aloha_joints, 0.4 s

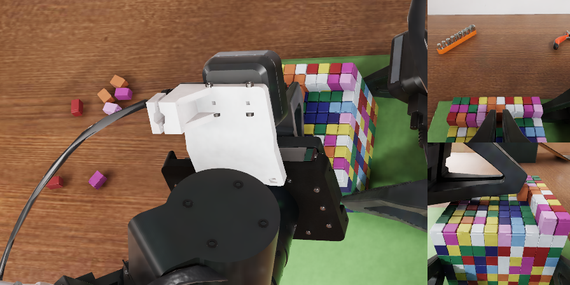R joints 15 135 48 58 -74 -28, 326 10 28, -2 99 -14, 100 2 0, 81. L joints -50 105 27 52 -47 -20, 332 51 82, 95 1 -32, 1 -100 0, 6. Camera 25 -203 698, 37 41 -83, 18 -91 -37
[-0.871, 1.836, 0.469, 0.902, -0.819, -0.350, 0.07, 0.269, 2.353, 0.835, 1.010, -1.293, -0.496, 0.85]

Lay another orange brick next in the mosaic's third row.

[-0.864, 1.846, 0.479, 0.907, -0.818, -0.339, 0.03, 0.269, 2.353, 0.835, 1.010, -1.293, -0.496, 0.83]
